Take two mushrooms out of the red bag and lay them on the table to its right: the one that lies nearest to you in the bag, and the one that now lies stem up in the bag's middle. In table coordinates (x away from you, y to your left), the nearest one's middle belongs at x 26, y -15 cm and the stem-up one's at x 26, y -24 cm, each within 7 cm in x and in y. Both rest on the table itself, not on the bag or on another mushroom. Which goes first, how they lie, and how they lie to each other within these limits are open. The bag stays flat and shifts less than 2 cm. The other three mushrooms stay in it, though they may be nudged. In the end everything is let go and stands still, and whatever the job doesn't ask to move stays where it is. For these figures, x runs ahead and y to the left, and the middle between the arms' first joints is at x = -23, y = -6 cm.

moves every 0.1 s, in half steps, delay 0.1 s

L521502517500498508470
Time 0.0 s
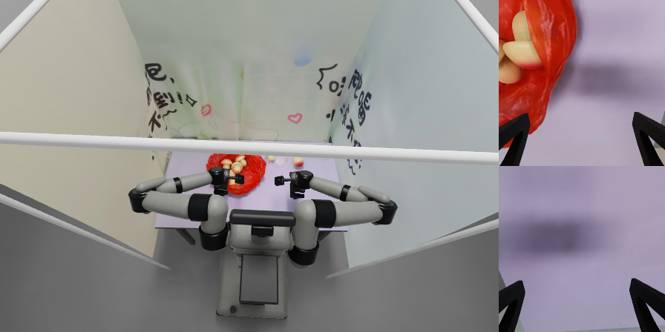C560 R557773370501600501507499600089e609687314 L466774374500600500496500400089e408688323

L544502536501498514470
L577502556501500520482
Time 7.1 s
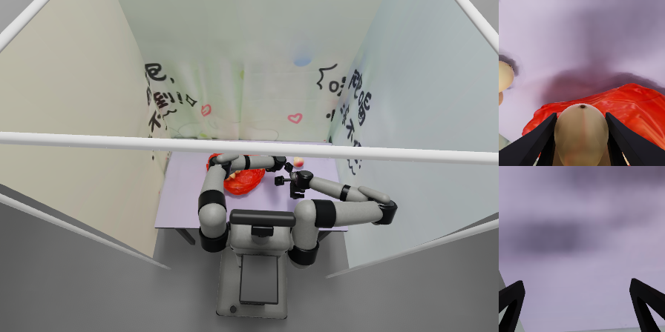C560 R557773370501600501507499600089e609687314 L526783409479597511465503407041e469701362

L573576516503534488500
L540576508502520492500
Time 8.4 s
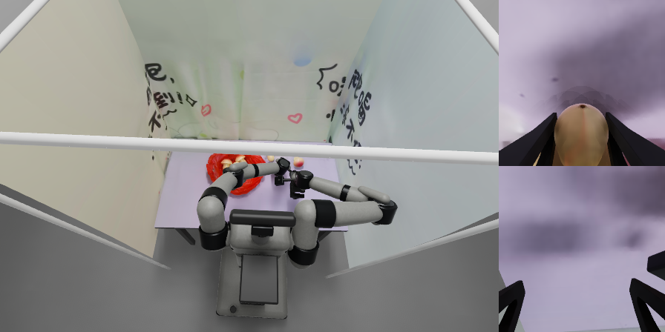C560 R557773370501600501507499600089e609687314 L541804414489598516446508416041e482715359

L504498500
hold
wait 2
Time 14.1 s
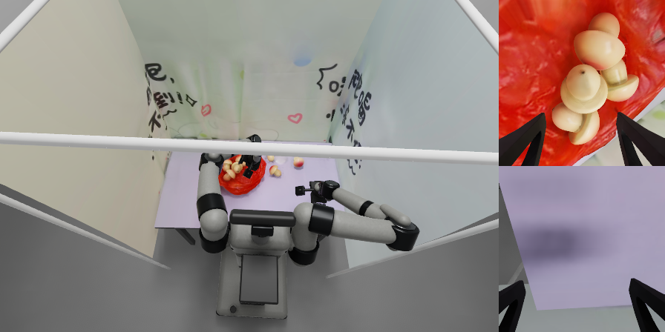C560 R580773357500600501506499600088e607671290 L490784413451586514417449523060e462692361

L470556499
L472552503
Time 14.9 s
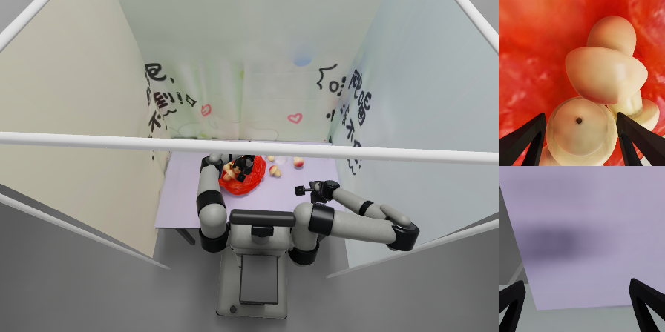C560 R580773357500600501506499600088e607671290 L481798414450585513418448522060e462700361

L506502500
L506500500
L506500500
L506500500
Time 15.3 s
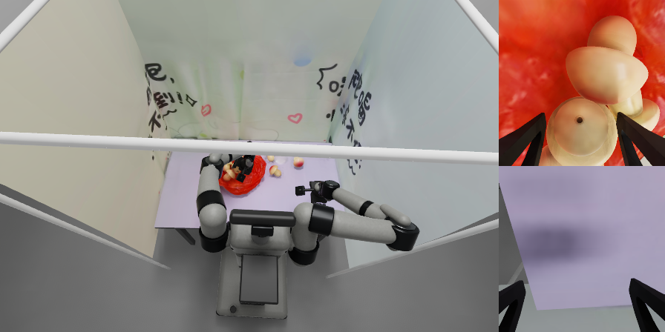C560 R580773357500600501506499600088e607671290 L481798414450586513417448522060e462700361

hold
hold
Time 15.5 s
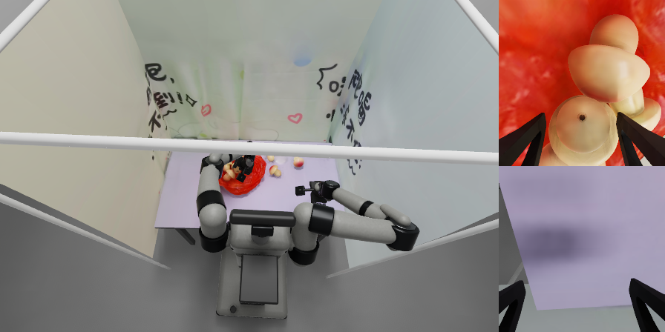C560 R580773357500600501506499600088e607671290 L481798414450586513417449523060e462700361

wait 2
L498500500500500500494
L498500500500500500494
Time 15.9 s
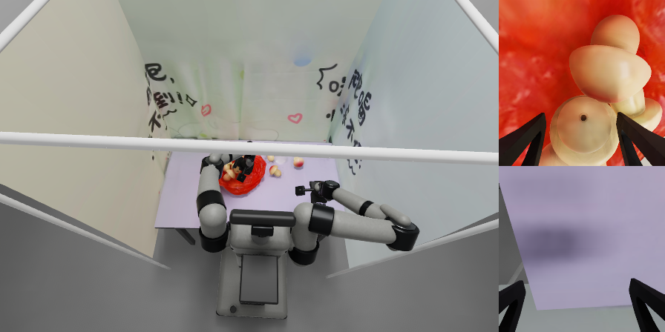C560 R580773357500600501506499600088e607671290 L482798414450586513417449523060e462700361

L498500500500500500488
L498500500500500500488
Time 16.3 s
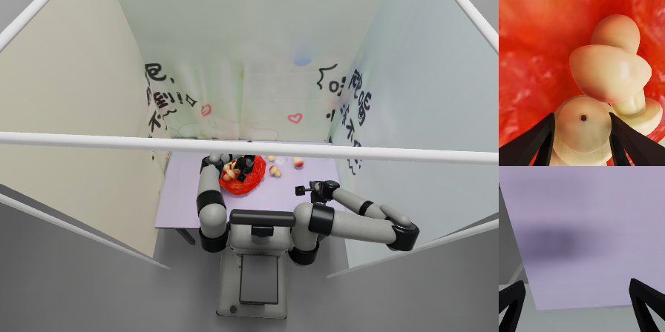C560 R580773357500600501506499600088e607671290 L482798414450586513417449523043e462700361

L500500500500500500488
L500500500500500500488
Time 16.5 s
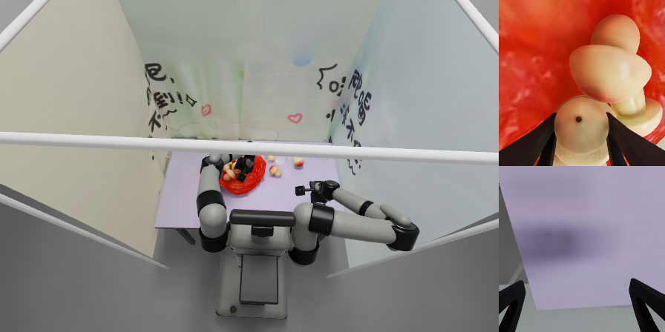C560 R580773357500600501506499600088e607671290 L482798414450586513417449523040e462700361

L500500500500500500494
L500500500500500500494
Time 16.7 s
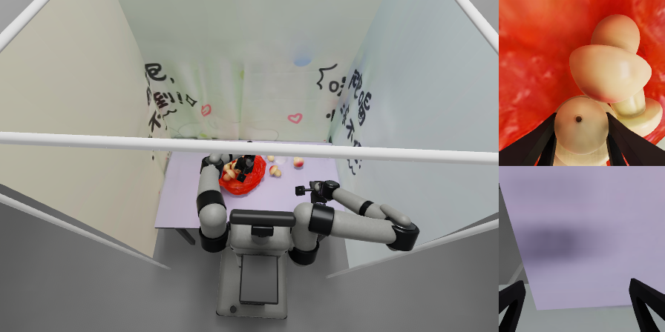C560 R580773357500600501506499600088e607671290 L482798414450586513417449523040e462700361

L506482498500500500494
L514464497500500500504
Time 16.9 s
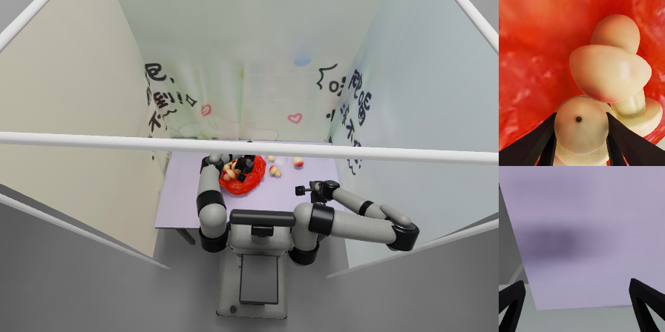C560 R580773357500600501506499600088e607671290 L482798414451586513417449523040e462700361

L522444495
L522430497
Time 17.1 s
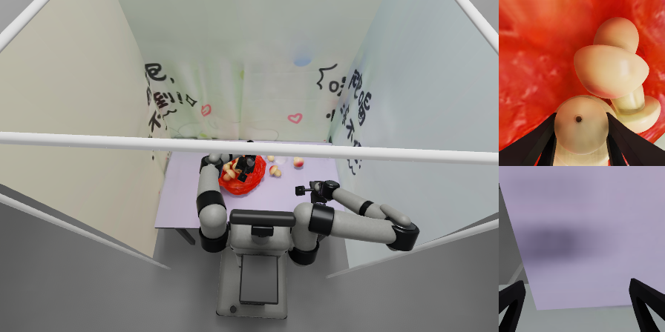C560 R580773357500600501506499600088e607671290 L484795413452587512416450523040e461698361

L524426497
L526430499
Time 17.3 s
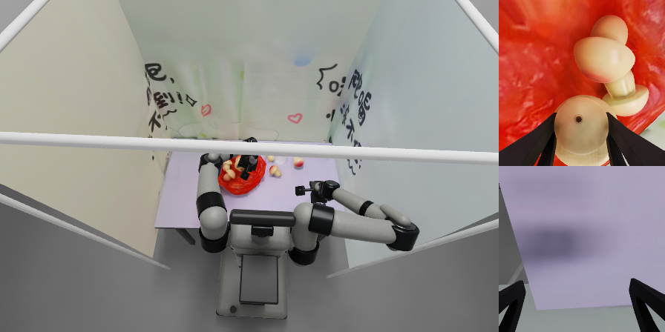C560 R580773357500600501506499600088e607671290 L487788413452587512416450523040e461694361

L528440499
L532450498
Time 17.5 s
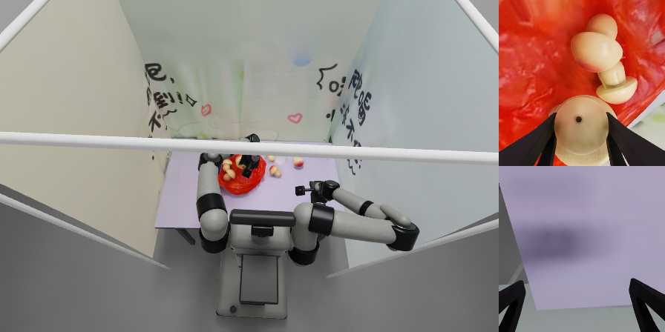C560 R580773357500600501506499600088e607671290 L489782413451586512417450522040e462690360

L526470497
L518486497
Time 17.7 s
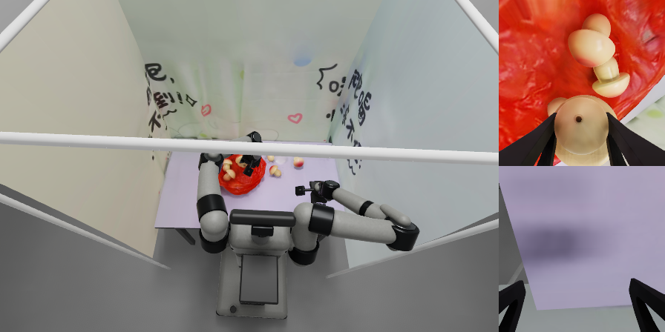C560 R580773357500600501506499600088e607671290 L491778413451586512417449522040e463688360

L504496498
hold
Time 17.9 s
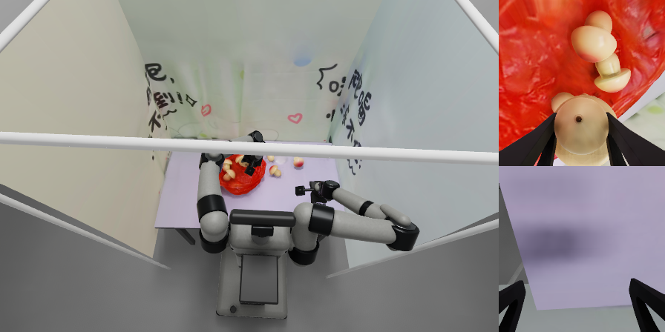C560 R580773357500600501506499600088e607671290 L493777413451586513417449522040e463688360

hold
hold
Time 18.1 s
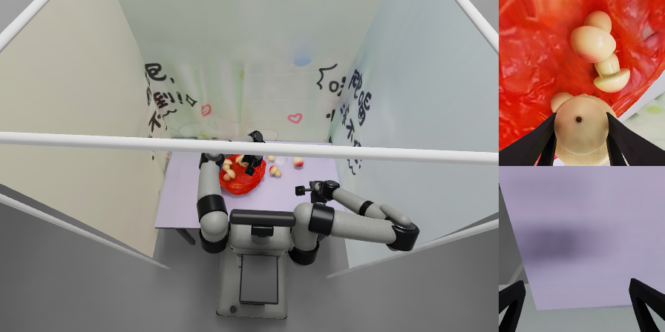C560 R580773357500600501506499600088e607671290 L493777413451586513417449522040e463688360

hold
hold
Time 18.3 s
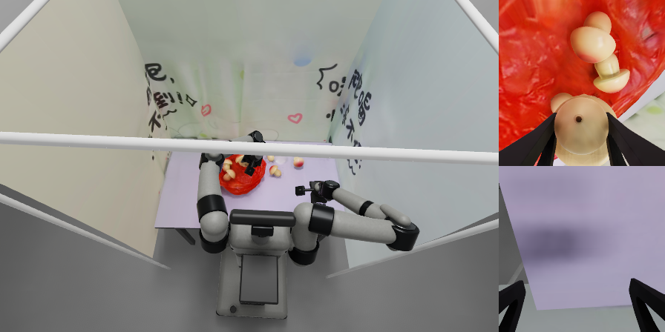C560 R580773357500600501506499600088e607671290 L493777413451586513417449522040e463688360

L532500496502488492500
L562500493503476486500
L588498494505462478500
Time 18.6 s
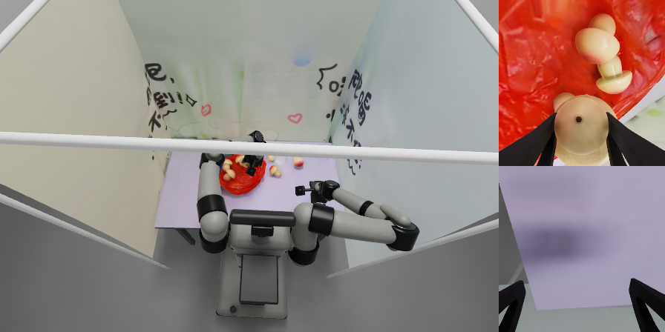C560 R580773357500600501506499600088e607671290 L496777412452587511415451518040e464688360

L590500494505454476500
L584502494507450474500e522498501
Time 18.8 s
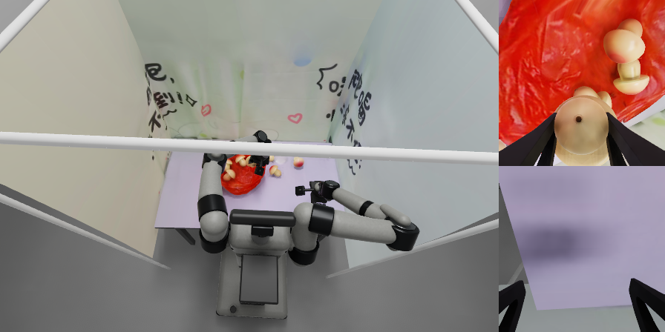C560 R580773357500600501506499600088e607671290 L505776411459591506409458504040e466688361

L584502494507452474500e522496499
L586500496507454474500
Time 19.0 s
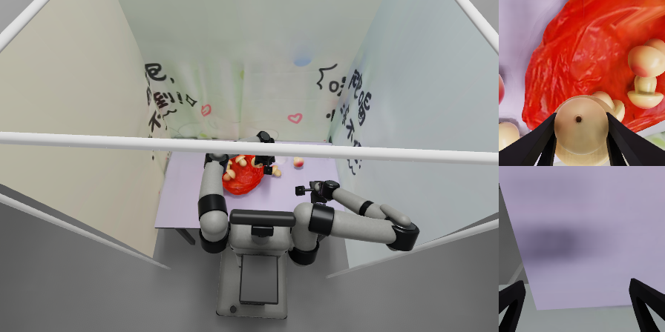C560 R580773357500600501506499600088e607671290 L514777411466594501407467487040e468689361

L590498496507454474500
L592496495507452472500
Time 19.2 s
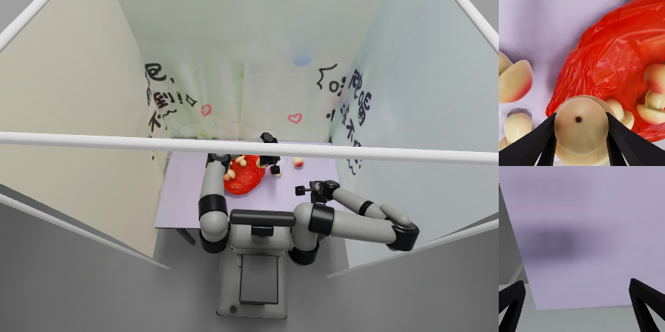C560 R580773357500600501506499600088e607671290 L521777410474597499408475470040e470689361

L594500491505452472500
L592500491507452472500
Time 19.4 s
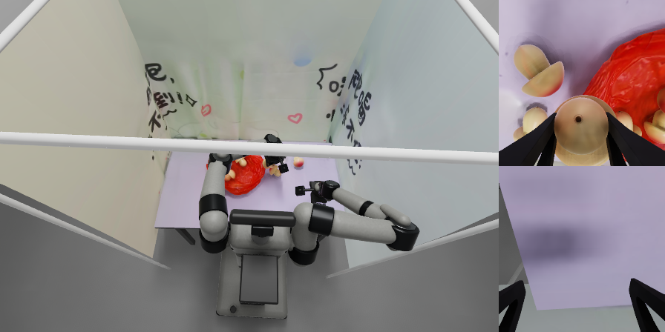C560 R580773357500600501506499600088e607671290 L530776410484599497412484454040e471690361

L592500493507452472500
L592506491507454472500
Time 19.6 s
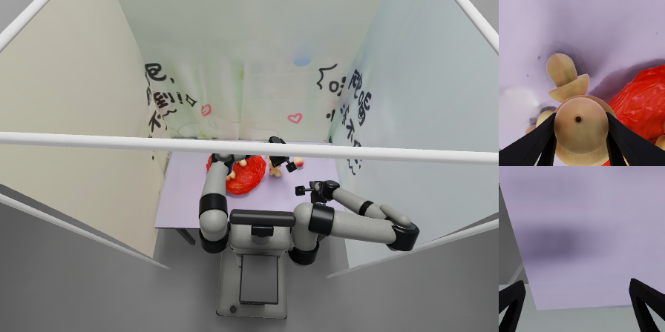C560 R580773357500600501506499600088e607671290 L539776409494600498421493439040e473691361

L592510493507454472500
L586526492505454472500
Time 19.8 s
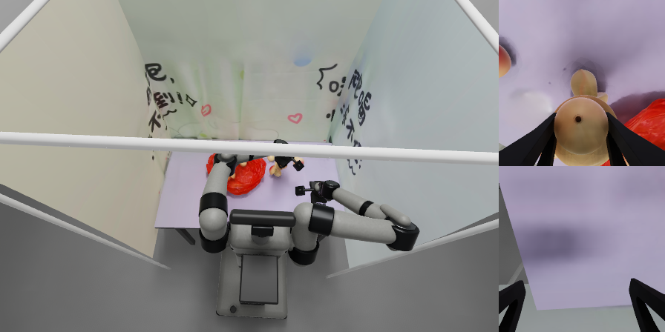C560 R580773357500600501506499600088e607671290 L548777409503600500432502427040e476694361

L582538492505452472500
L562562495505460478500
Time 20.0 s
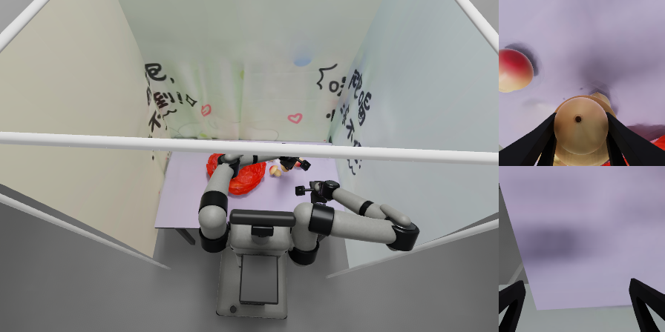C560 R580773357500600501506499600088e607671290 L557779408513599504445510417040e479698361

L542578498503466482500
L520576501502480490500
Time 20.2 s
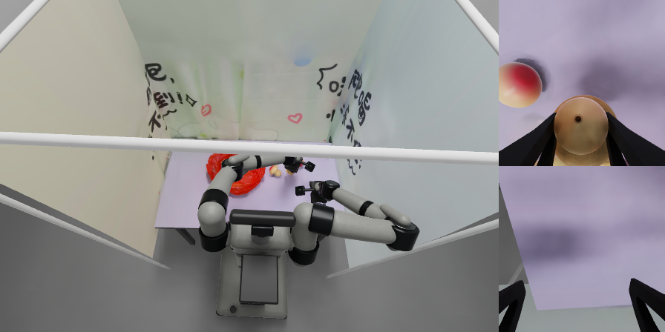C560 R580773357500600501506499600088e607671290 L563785407520598507457515411040e482705361

L510566504500492498500
L504546506
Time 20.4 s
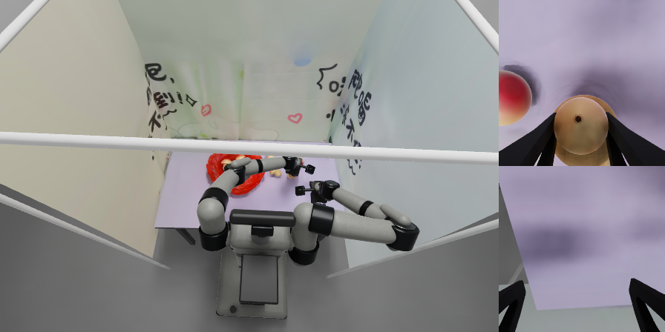C560 R580773357500600501506499600088e607671290 L564793406522597507463515408040e485710359

L508530504e512524493
L506514504
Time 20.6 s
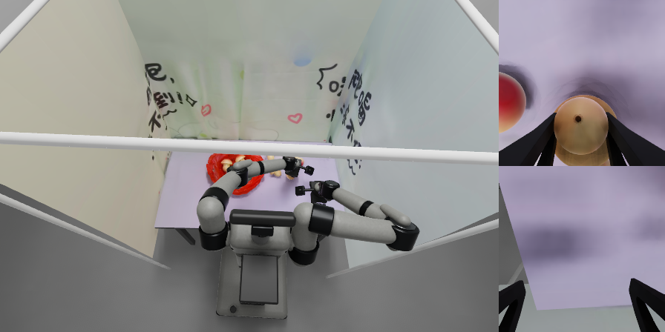C560 R580773357500600501506499600088e607671290 L565797407522597508463515408040e487713359

L500508504
L494504504
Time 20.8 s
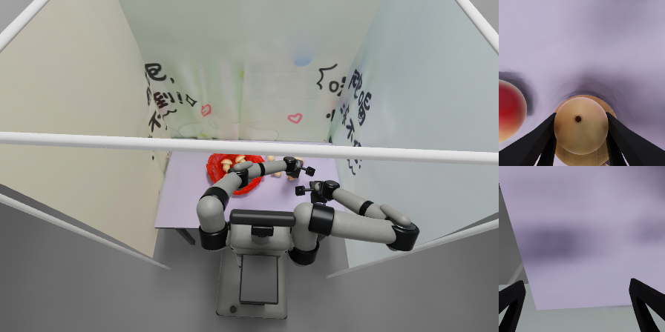C560 R580773357500600501506499600088e607671290 L566798407523597508463516409040e487714358

L494502504
L494502504
L494502504
L496502502
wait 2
L498502502500500500523
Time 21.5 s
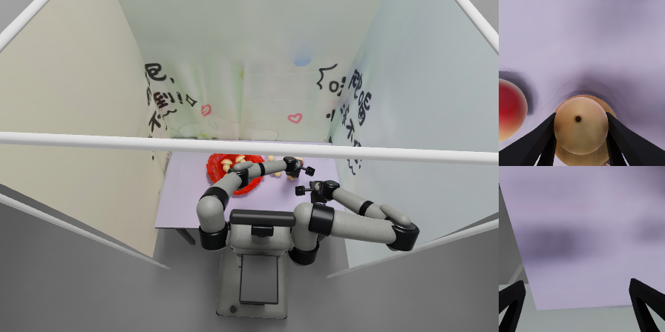C560 R580773357500600501506499600088e607671290 L566798407523597508463517409040e487714358

L498500502500500500523
L498500500500500500516
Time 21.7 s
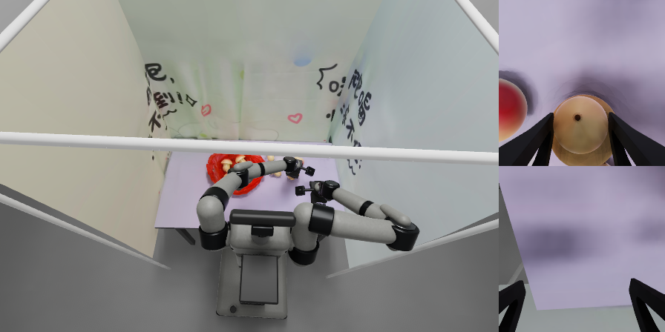C560 R580773357500600501506499600088e607671290 L566798407522597508463517409053e487714358

hold
hold
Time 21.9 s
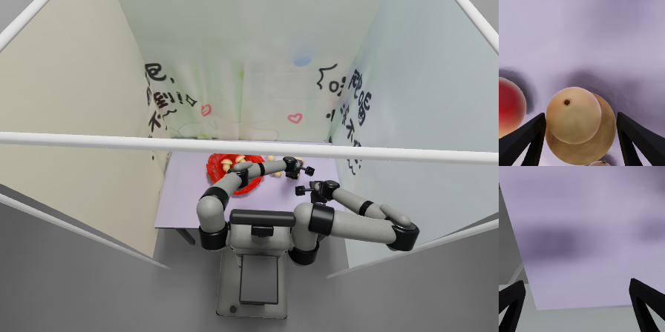C560 R580773357500600501506499600088e607671290 L565798407522597508463516409061e487714358

hold
L504498498
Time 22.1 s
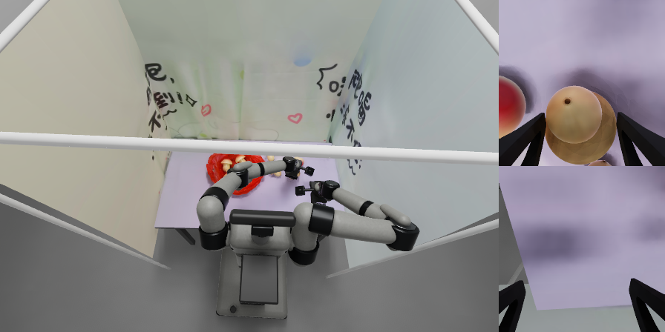C560 R580773357500600501506499600088e607671290 L565798407522597508463516409061e487714358

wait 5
L498472500
L496446498
L488414501
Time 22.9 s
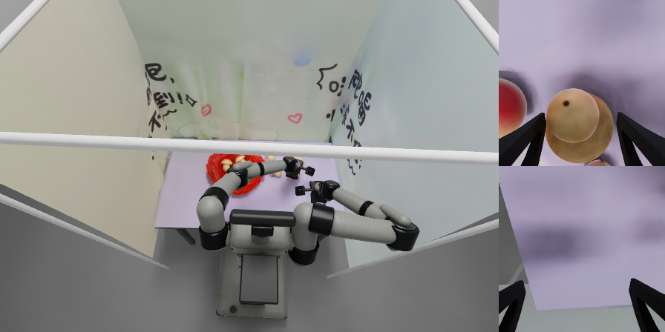C560 R580773357500600501506499600088e607671290 L566797407523597508463516409061e486714358

L478402505
L464404510
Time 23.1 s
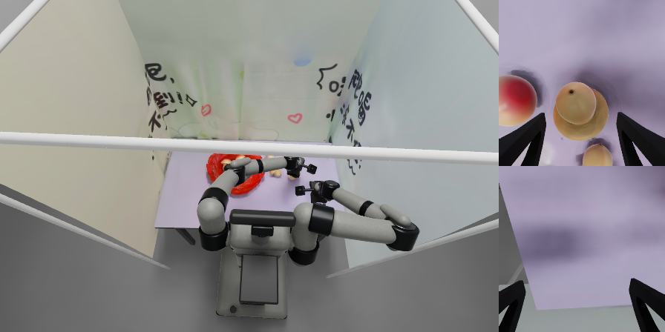C560 R580773357500600501506499600088e607671290 L566786405523597508462516409061e483709360

L457412512
L442440509
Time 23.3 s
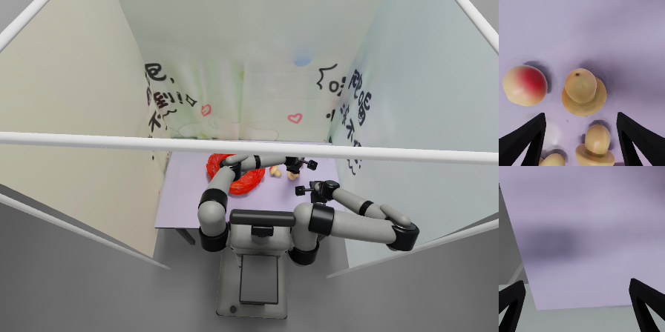C560 R580773357500600501506499600088e607671290 L564777405523597508462517409061e478703361

L436458511
L438478511
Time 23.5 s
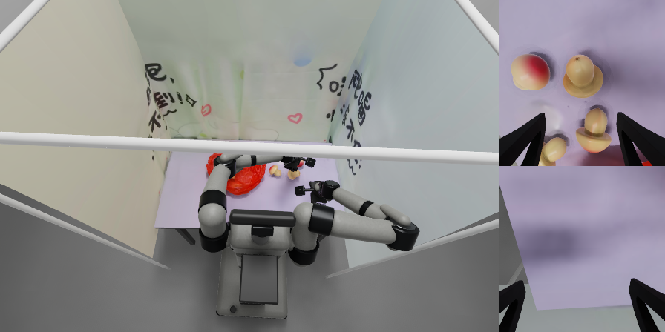C560 R580773357500600501506499600088e607671290 L559771406523597509461517409061e473699362

L446488511
L468496508
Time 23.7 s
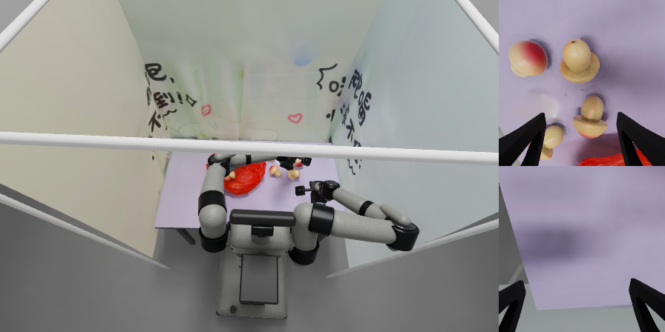C560 R580773357500600501506499600088e607671290 L555769406523597508462517409061e469698362

L488498503
hold
